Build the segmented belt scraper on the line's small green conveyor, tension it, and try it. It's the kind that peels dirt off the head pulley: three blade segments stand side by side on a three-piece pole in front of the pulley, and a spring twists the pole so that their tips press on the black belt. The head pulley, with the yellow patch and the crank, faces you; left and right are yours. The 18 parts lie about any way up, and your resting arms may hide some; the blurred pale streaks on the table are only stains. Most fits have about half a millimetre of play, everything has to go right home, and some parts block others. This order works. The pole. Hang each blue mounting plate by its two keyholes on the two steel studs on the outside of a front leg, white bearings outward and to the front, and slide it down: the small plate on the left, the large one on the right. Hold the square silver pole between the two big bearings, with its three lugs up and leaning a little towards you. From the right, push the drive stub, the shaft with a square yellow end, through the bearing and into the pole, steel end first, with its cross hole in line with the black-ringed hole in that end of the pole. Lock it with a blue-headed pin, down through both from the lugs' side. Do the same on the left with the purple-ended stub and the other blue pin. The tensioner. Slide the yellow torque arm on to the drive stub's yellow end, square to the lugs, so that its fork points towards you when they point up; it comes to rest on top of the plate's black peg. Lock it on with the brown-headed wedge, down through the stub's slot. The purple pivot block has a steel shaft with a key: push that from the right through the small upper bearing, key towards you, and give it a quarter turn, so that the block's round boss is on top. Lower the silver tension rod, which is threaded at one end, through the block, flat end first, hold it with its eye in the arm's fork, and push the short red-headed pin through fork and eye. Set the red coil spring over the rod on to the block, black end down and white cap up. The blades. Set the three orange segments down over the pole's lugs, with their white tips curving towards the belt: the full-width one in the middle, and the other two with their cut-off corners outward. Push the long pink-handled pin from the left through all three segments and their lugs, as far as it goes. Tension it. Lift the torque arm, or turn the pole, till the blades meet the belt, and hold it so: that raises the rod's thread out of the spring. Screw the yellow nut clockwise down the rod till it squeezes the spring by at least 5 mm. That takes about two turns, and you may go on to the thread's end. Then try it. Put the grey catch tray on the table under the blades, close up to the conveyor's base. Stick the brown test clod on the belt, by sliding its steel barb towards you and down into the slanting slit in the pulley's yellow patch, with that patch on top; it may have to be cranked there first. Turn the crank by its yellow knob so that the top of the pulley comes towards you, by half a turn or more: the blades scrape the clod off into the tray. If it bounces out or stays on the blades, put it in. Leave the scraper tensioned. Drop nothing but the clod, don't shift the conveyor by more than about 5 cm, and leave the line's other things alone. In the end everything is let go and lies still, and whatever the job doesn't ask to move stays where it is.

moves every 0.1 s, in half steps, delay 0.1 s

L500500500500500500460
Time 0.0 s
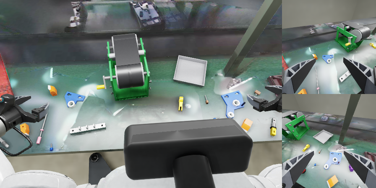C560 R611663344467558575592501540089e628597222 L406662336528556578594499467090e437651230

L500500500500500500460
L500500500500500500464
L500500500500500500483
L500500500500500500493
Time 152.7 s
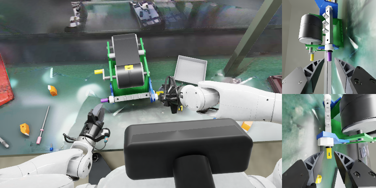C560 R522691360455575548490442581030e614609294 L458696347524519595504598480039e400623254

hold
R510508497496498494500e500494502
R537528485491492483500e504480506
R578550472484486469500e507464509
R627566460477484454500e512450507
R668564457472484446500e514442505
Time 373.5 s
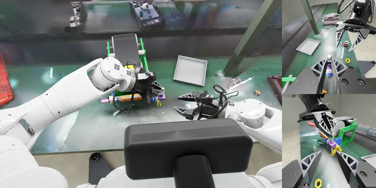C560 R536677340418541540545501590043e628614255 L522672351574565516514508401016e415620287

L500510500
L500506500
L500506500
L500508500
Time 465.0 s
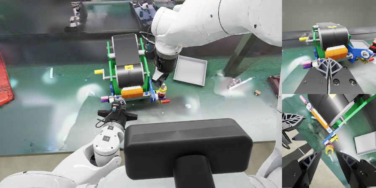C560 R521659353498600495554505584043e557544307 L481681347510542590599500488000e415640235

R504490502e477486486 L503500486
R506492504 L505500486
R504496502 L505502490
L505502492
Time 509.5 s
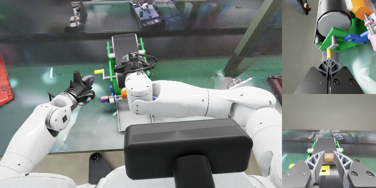C560 R489657381487536592599501514025e575626308 L449676374537533587506593463000e407633241

R492510497
R498504498
R498504498
R498504498
R496504498
R498504498
R498504498
R498504498
R498504498
R498504498
R498504498
hold
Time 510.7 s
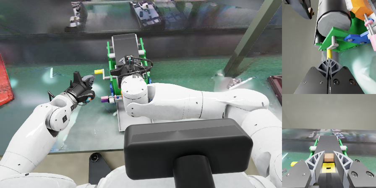C560 R487659381487537592599501514025e572627307 L449676374537533587506593463000e407633241

hold
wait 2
R500504496
R501506492498498498490
R501510490
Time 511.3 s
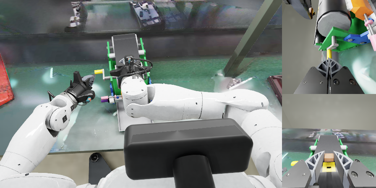C560 R486660380486537592599500515025e572628307 L449676374537533587506593463000e407633241

R503510492
R504510494
R504506496
R504504498
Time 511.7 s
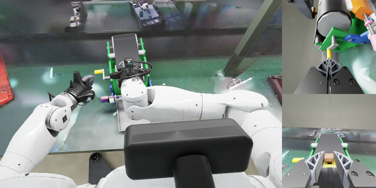C560 R486661379486538592599500516025e572628307 L449676374537533587506593463000e407633241

R504506496e505512490
R504506496e505514488
R504508494
R504508494
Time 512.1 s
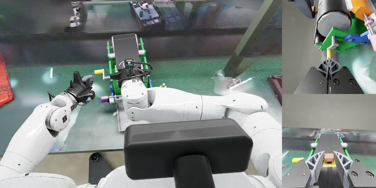C560 R486661379486537592599500515025e572630305 L449676374537533587506593463000e407633241

R503510492
R502506494
R502506494
R502504494
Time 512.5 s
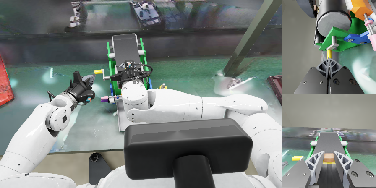C560 R487663378486537592599500515025e572631305 L449676374537533587506593463000e407633241

R502504494e505512488
R502504496e503512488
hold
hold
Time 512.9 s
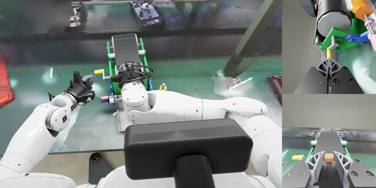C560 R487663377486537592599500515025e573632304 L449676374537533587506593463000e407633241

hold
R502502500500500500524
R502502500500500500524
R502502500500500500520
hold
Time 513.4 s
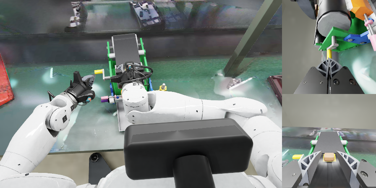C560 R487664377486537592599500515046e573632303 L449676374537533587506593463000e407633241

hold
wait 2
R501492488
R504488474
R504488468
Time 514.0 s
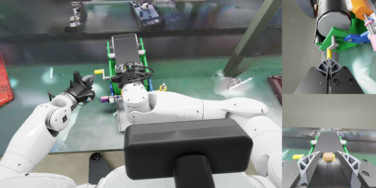C560 R487663375486537592599500515048e573632303 L449676374537533587506593463000e407633241

R504490472
R504490478
R503494482e505518484
R503496484e504520480
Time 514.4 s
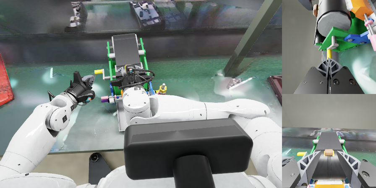C560 R488661370486537592599500516048e575633302 L449676374537533587506593463000e407633241

R503496488
R503492490
R505492490
R505494490
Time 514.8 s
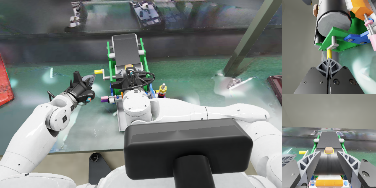C560 R488660367486537592599500516048e575636300 L449676374537533587506593463000e407633241

R502496494e500518480
Re499518482
hold
R498496500
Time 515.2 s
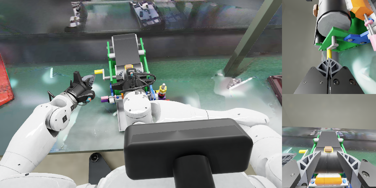C560 R489660366486537592599499515048e575638298 L449676374537533587506593463000e407633241

R498496500
R498496500
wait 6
R498502498500496500500e506498500
R490506493504486498500e522490504
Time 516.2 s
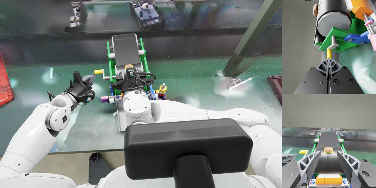C560 R488659366485537592599500516048e576637298 L449676374537533587506593463000e407633241

R487514483508472497500e541478509
R486524469509462493500e561466511
R494538453507454490500e573458510
R501552434505448490500e582450504
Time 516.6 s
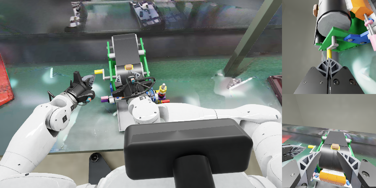C560 R484662361466534588593497537048e584633299 L449676374537533587506593463000e407633241

R518564417499448488500e587444497
R533568404493448487500e585442490
R544564397489452491500e581442484
R552558400486460493500e570446479
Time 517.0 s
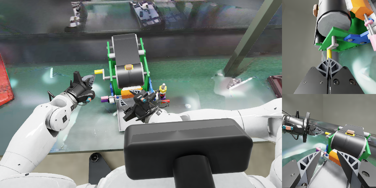C560 R486674343437538568571494570048e600623298 L449676374537533587506593463000e407633241

R549546407486468495500e556454478
R542530427488478495500e544464479
R527518456492488497500e527478486
R513506483e510490495
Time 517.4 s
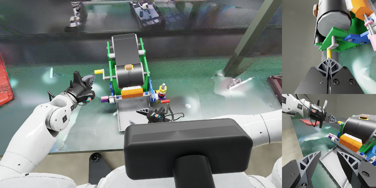C560 R494682326426545550555499583048e611615294 L449676374537533587506593463000e407633241

R506502498
hold
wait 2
R506502504e504494500
R515504509500496498500e510488497
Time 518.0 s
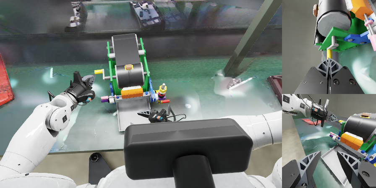C560 R495682325425546548554499584048e612613294 L449676374537533587506593463000e407633241

R529508518500494498500e519480491
R546508532500494498500e527470486
R559508537500492496500e532464480
R573506540500490496500e536460473
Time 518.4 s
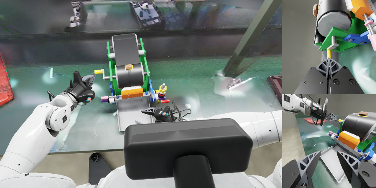C560 R500683328423546544549500587048e616609292 L449676374537533587506593463000e407633241

R581502540498490498500e539458467
R589498539500490498500e537458463
R594492533500490498500e535460461
R594488527500490496500e533462456
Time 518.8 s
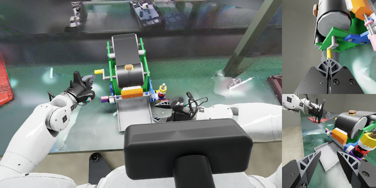C560 R515683334419547535540500592048e623601285 L449676374537533587506593463000e407633241

R591484521500492498500e527468456
R581484514500494500500e523474460
R569488509500494498500e519480465
R552488506500496498500e512486473
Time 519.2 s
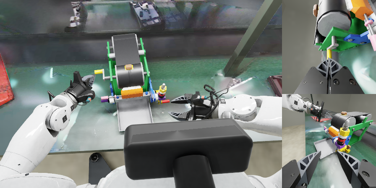C560 R532680337417548529533501594048e628595278 L449676374537533587506593463000e407633241

R532492504e507492483
R516498501e503496492
R506500500
hold
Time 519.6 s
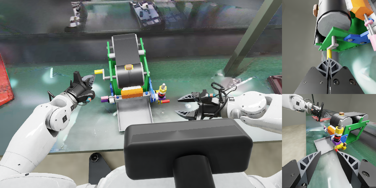C560 R537678337417548528532500595048e629593274 L449676374537533587506593463000e407633241

hold
hold
L500500500500500500540
L500500500500500500540
L500500500500500500530
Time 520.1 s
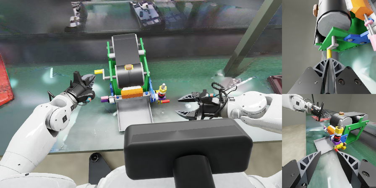C560 R537678337417548528532500595048e629593274 L449676374537533587506593463019e407633241

L500500500500500500511
hold
hold
hold
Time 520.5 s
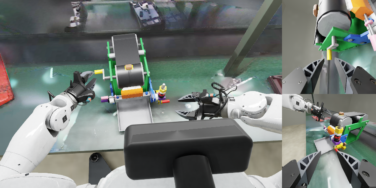C560 R537678337417548528532500595048e629593274 L449676374537533587506593463040e407634242

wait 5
L502502506
L505504512
L507506515
L507506515
L507506513
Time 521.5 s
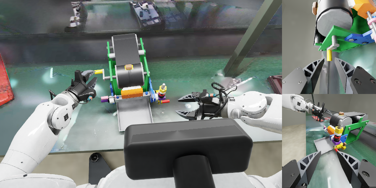C560 R537678337417548528532500595048e629593274 L450677376537533587506593463040e408635243

L507504511
L505504510
L503504510
L505504508
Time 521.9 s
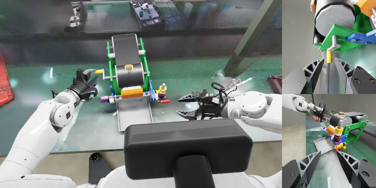C560 R537678337417548528532500595048e629593274 L451678378537532587506593463040e409636245

L505504508
L505504508
L503504508
L505504508
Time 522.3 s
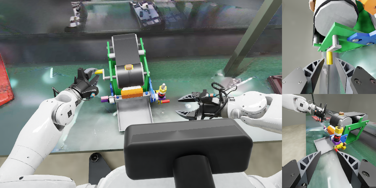C560 R537678337417548528532500595048e629593274 L452678380537532587506593463040e411637247

L505504508
L505504508
L505504508
L505504508
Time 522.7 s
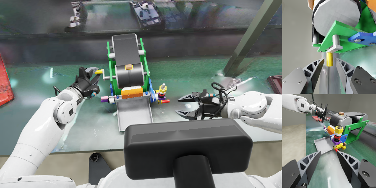C560 R537678337417548528532500595048e629593274 L453679382537532587506593463040e411638248

L504504506
hold
hold
hold
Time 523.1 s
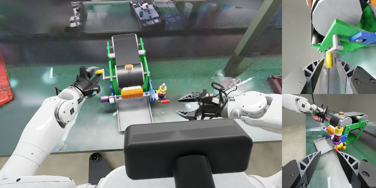C560 R537678337417548528532500595048e629593274 L453680383537533587506593463040e412638249

hold
L500500500498502500460
L500500500498502500460
L498498502500500500474
L498500500500498500483
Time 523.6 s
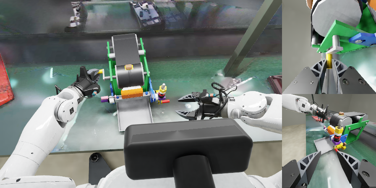C560 R537678337417548528532500595048e629593274 L453680383538533586506592462018e412638250

L498500500500498500483
L498500500500500500483
hold
hold
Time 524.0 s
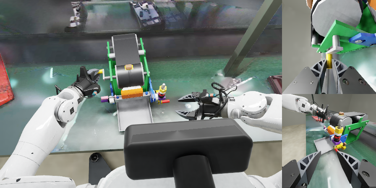C560 R537678337417548528532500595048e629593274 L453680383538533586506592462018e412638249

hold
hold
L498488498
L498478496
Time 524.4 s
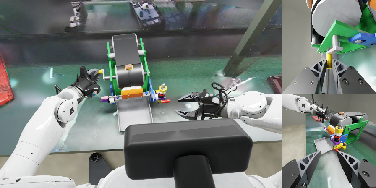C560 R537678337417548528532500595048e629593274 L453679383538533586506592462018e412638249

L499472492
L499474490
L501476486
L501478484
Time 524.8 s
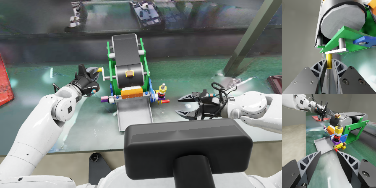C560 R537678337417548528532500595048e629593274 L454674381538533586506592462018e410636248

L502482480
L502484478
L502486476
L502490474
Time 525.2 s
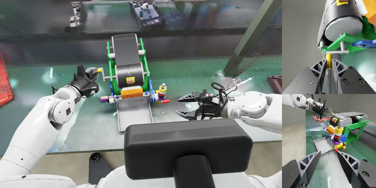C560 R537678337417548528532500595048e629593274 L454671377538533586506592462018e408634244

L502494472
L502496472
L502502472
L502504472
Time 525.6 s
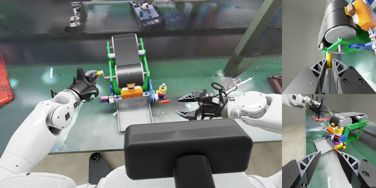C560 R537678337417548528532500595048e629593274 L455669372538533586506592462018e406632240

L502510472
L502512474
L502516476
L502518478
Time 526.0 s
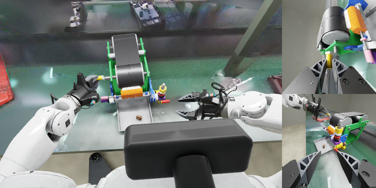C560 R537678337417548528532500595048e629593274 L456671367538533586506592462018e405631237

L501514486
L501516488
L501518488
L501520488
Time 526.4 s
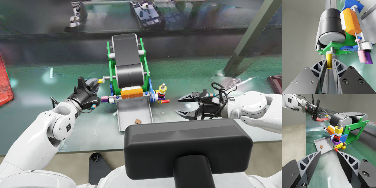C560 R537678337417548528532500595048e629593274 L456673365538532587506593463018e405630235

L501522490
L499524490
L499528490
L501530490
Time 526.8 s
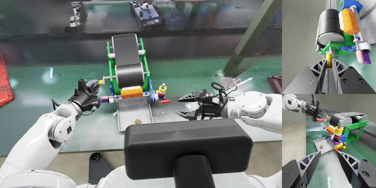C560 R537678337417548528532500595048e629593274 L456674364538531587506593464018e406631234

L499530492
L498528494
L498522498
L498516500
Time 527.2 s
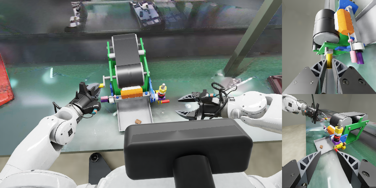C560 R537678337417548528532500595048e629593274 L456678363538533586506592462018e406631234

L498514500
L498512500
L498512502
L498514502
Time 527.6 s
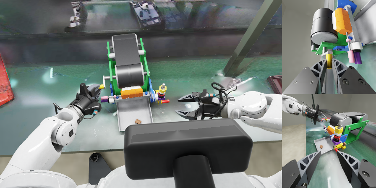C560 R537678337417548528532500595048e629593274 L456680363538533586506592462018e407632234

L498512504
L498512504
L498512504
L498510504
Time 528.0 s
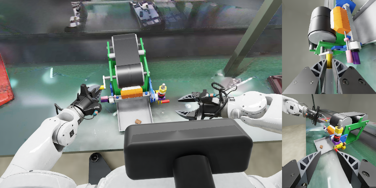C560 R537678337417548528532500595048e629593274 L456682363538533586506592462018e408633234

L498506502
hold
hold
hold
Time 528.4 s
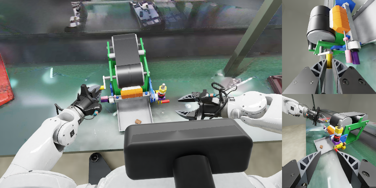C560 R537678337417548528532500595048e629593274 L456683363538533586506592462018e408634235

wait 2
L498502502500498500523
L498502500500498500523
L500500500500500500519
L504496500
L504496500
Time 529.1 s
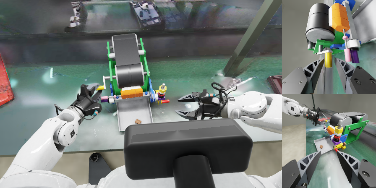C560 R537678337417548528532500595048e629593274 L455684364537533587506592462039e408634235

L504496498
L504498498
L501494492
L497490486
L495488482
L497492486
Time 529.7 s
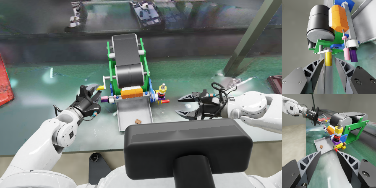C560 R537678337417548528532500595048e629593274 L455683362537533587506592462040e407633233

L499494488
L499492488
L499490488
L499492488
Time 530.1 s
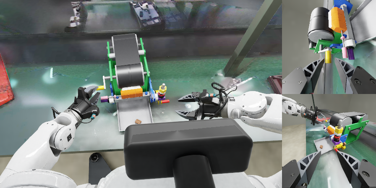C560 R537678337417548528532500595048e629593274 L454682359537534587506592462040e406631232

L499492490
L499492490
L499490492
L499492490
